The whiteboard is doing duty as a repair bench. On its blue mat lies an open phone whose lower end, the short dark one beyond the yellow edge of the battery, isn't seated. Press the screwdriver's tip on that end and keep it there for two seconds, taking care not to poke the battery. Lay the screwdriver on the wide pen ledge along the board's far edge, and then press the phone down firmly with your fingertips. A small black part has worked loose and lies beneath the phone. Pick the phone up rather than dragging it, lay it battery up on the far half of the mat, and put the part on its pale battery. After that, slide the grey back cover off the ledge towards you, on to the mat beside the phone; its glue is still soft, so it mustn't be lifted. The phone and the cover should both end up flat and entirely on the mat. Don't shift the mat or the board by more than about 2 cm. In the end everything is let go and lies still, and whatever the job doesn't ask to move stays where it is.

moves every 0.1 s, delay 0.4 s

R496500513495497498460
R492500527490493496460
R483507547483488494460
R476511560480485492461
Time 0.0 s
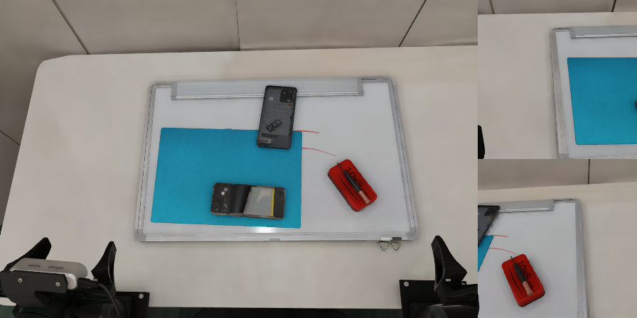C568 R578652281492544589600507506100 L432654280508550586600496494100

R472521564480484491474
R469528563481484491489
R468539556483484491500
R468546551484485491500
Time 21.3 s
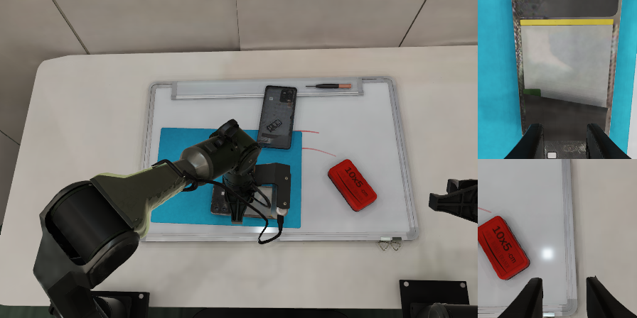C568 R580657303496583556600505499025 L493703313500600499492499400026

hold
L500512500
L501525499500501500500
L501528498
L498526496
L493524492
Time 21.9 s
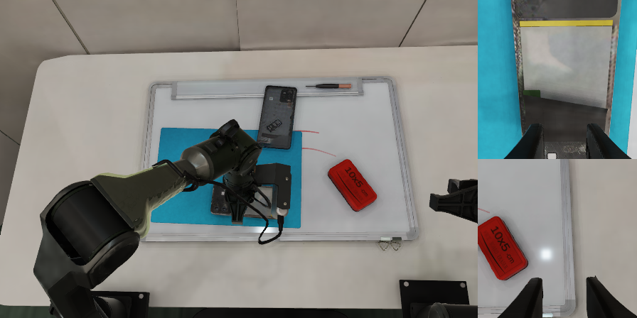C568 R581657303497583556600505499025 L493704313500600499492499400026

L489524489
L486526486
L483531483
L484529484
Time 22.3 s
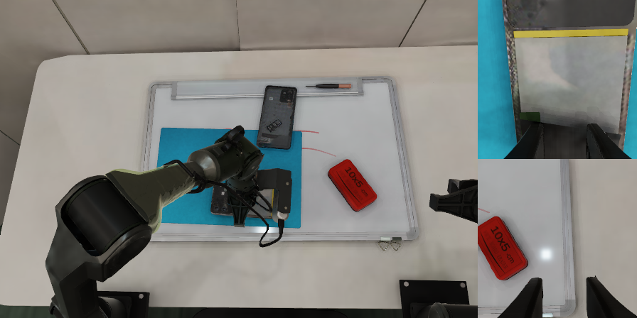C568 R581657303497583556600505499025 L494711314500600500491500400026

L485528485497500503500
L485528485496500505500
L485528485495500505500
L485528485495500505500
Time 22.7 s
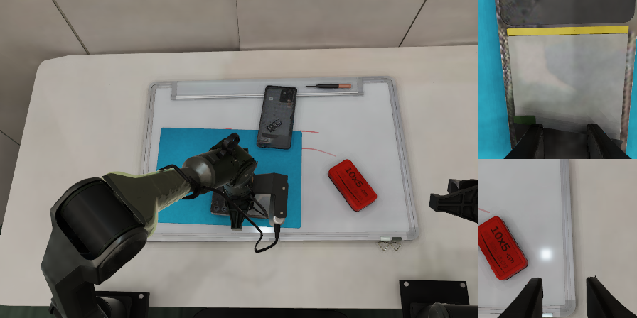C568 R581657303497583556600505499025 L493712313504600504490504401026

L485528485495500505500
L485528485495500506500
L485528485494500506500
L485528485494499506500
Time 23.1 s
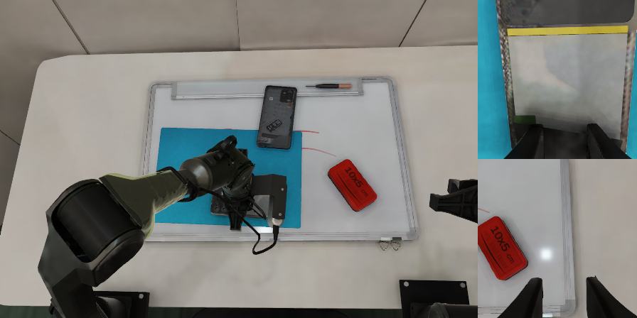C568 R581657303497583556600505499025 L493712313506600505490506401026

L485528485494499506500
L485528485494499506500
L485528485494500506500
L485528485495500506500
L485528485495499506500
L491517491494499506500
L497506496494500506500
L498496497494500506500
L500485499495499505500
L500487499497499503500
L499490498
L498495498
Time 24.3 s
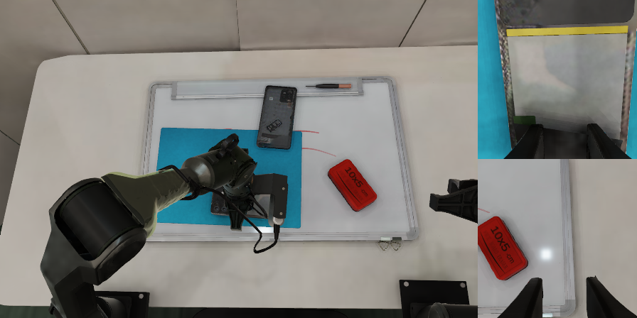C568 R581657303497583556600505499025 L493712313503600503490503401026

L498497498
L499497499
L499497499
L499497499
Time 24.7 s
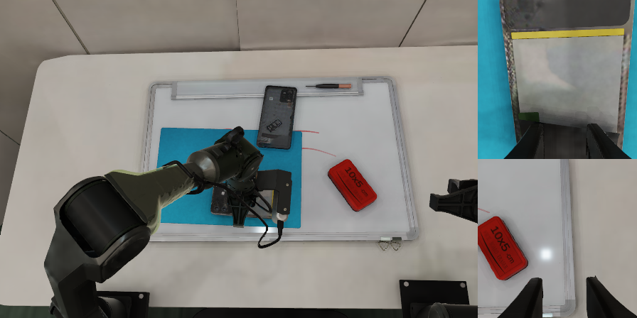C568 R581657303497583556600505499025 L494710313500600500489500401026

L499497500
L500497500
hold
hold
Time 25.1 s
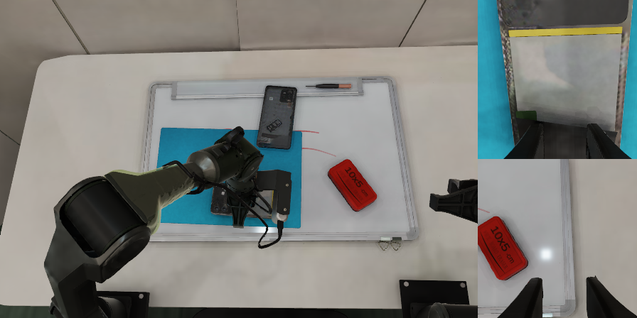C568 R581657303497583556600505499025 L494710313500600500490500401026

hold
hold
L501500500500500500540
L502500500500500500540
